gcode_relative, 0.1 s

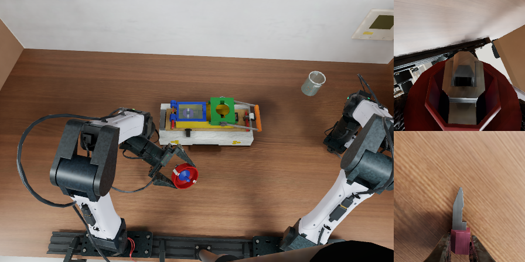R 335 -455 17, -9 -15 -98, -74 68 -3, 14. L 192 65 102, -41 -82 -40, 69 -56 45, 79. Camera -32 33 836, 45 0 -89, 3 -100 2

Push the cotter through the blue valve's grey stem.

T1 G91 G1 X1.9 Y-0.8 Z2.1 A-0.2 B-0.6 C-0.1 S0.0
T2 G91 G1 X0.0 Y0.0 Z0.0 A0.0 B0.0 C0.0 S37.6
